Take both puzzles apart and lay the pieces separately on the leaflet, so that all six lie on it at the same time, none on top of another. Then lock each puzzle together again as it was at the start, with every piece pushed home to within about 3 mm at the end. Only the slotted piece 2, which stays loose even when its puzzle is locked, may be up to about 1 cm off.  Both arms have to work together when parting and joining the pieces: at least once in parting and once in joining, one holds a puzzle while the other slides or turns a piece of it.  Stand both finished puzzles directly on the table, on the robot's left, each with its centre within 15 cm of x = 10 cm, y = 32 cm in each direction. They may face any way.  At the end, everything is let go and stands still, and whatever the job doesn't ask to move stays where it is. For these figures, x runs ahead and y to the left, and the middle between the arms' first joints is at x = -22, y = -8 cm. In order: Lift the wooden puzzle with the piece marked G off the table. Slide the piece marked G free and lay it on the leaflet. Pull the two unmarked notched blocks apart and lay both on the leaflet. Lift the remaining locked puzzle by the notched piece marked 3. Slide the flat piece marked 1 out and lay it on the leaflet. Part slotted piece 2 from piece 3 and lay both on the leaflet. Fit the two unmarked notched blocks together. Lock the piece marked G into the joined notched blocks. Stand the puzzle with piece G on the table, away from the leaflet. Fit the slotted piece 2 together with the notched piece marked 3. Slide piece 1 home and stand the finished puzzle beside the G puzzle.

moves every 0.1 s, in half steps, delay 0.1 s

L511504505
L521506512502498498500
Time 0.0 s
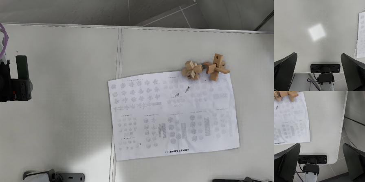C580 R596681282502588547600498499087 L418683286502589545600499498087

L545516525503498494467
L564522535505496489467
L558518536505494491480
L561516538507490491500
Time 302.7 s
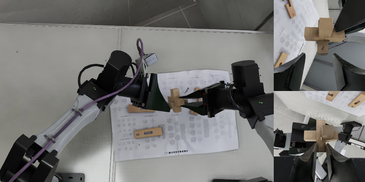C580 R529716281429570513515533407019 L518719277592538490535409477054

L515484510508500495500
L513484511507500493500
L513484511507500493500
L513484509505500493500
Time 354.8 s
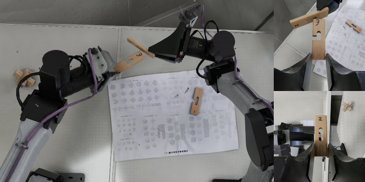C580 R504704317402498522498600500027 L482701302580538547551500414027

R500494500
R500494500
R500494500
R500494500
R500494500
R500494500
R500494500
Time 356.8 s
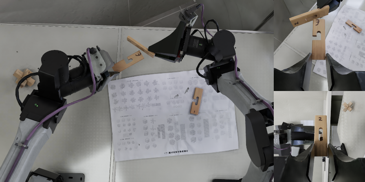C580 R504704317402498522498600500027 L482701302580538547551499414027

R493500495 L496492500
R493500495 L496492500
R493502495 L494492501
R493504495 L494492503
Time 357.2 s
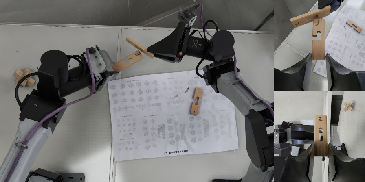C580 R503703317402498521498600501027 L481701302580538547551499414027

R493504495500498500490 L494494503502498502490
R495504494 L496492500
R496504496 L496492500
R496504496 L496492500
R496504496 L496492500
R496504496 L498492500
R496504496 L498492500
R496504496 L498492500
R496504496 L498492500
R496504496 L498492500
R496504496 L498492500
R498504496 L498492500
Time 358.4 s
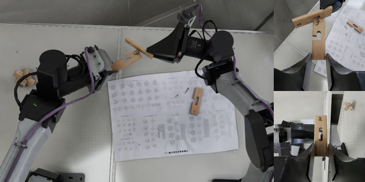C580 R503703316402498520498600501027 L481701302579538548552499414027

R498504498 L498494500
L498494502
L498494504
L498494504
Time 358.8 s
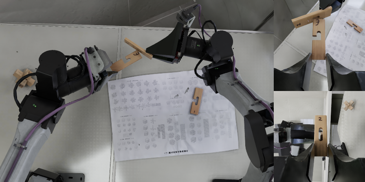C580 R502703316402498520498600501027 L480701302579538547552499414027

L498494504
L498494504
L498494504
L500494504
L500494504
L500496504
L500496504
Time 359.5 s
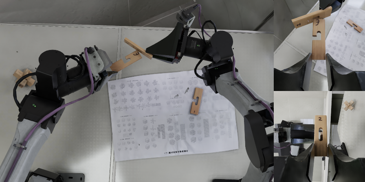C580 R502703316402498520498600501027 L480701302579538547552499414027

R500504500 L500496504
R500504500 L500496504
R500504500 L498496504
R500504500 L498496504
R500504500 L498494504502498500490
R500504500 L496494504
R500504500 L496492504
R500504500 L496492502504496500490
R500504500 L496490502
R500504500 L496492502
R502504500 L498496504
R502504500 L498498504
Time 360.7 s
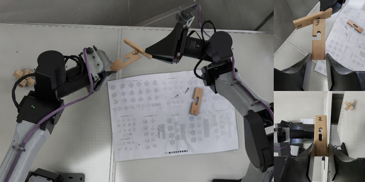C580 R502703316402498520498600502027 L480700302579538548552500415027

R502504500 L498498504
R502504500 L496498504
R500506498 L497498506
R500504498 L495498507
R498504498498498498490 L495498507
R498504498 L497498506
L498498504
L500498504
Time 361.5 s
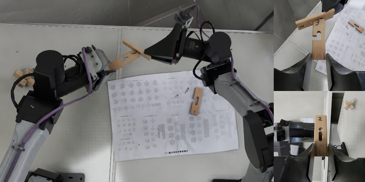C580 R501703315402498519498600502027 L479700302578538549553500415027

R502504502 L500498504
R502504502 L500498504
R502504502 L500498504
R502504502 L500498504
R502504502 L500498504
R502504502 L500498504
R502504502 L500498504
R502502502 L500498504
R500504502 L500498504
L500498504
L500498504
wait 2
R500502500
L500498504502498498490
R500502498500498500490 L498496504
R494500497 L494496505
R490500499500502500490 L491496507502496498490
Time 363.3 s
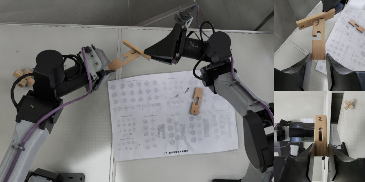C580 R501703315402498519498600501027 L478700303578538550554500416027

R480498502500506500490 L485496510502494498490
R470498505500510502490 L481498512502492498490
R462496506500514502490 L475498515502490498490
R456496507500516502490 L472498517502490500490
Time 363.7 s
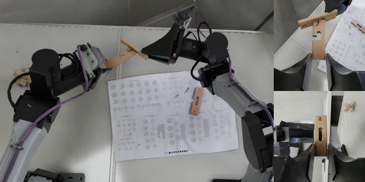C580 R498703316403498524498600501027 L475700304577538552556500417027

R456496507500516502490 L472498517502490500490
R454496505500516502490 L472498515502488500490
R456496503500516502490 L473498515502490500490
R454494501500516502490 L475498515502490500490
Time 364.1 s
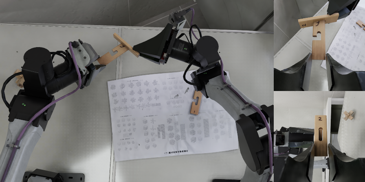C580 R492703318406498534498600501027 L471700307574538556560500420027

R456494499500514504490 L479500512502490500490
R459494496500512504490 L481498510502492500490
R469494495500508504490 L489500507502494500490
R471494491500506504490 L492500505
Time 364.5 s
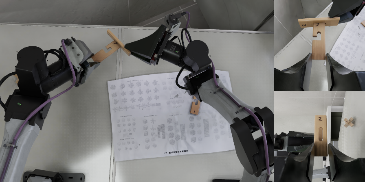C580 R487703319409498542498600501027 L467700308572537559563500423027

R475494491 L494500505502496500490
R475494491500504504490 L496500504
R475494491 L496500504
R475494489500504504490 L496500504502496500490
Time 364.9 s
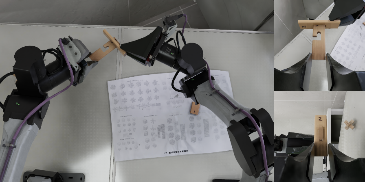C580 R484703319410498544498600501027 L466700309571537560565500424027

R479494490
R483494492
R487494491 L502500502
R489494493
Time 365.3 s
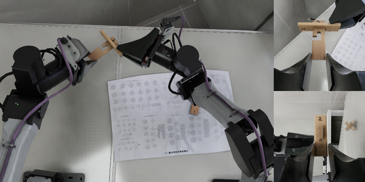C580 R482703318411498545498600501027 L465700309570537560565500424027

R489494493
R489494493
R489494491
R489494491
R489494491
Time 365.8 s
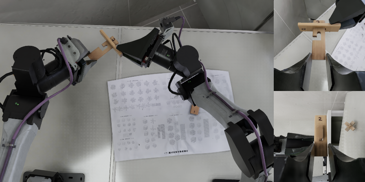C580 R482703318411498546498600501027 L465700310570537561565501424027

R491494493
R491494491
R491494491
R491494491
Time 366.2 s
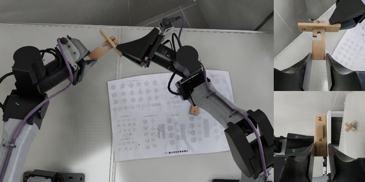C580 R482703318411498547498600501027 L465700310570537561566501424027

R491494491
R491494491
R493494493
R495494494
R497494494
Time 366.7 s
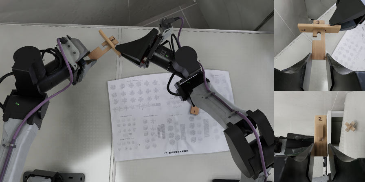C580 R482703318411498547498600500027 L465700310570537561566500425027

R497494494
R498494496
R498494496
R498494496
R498494496
R498494496
R498494496
R498496496
R500496496
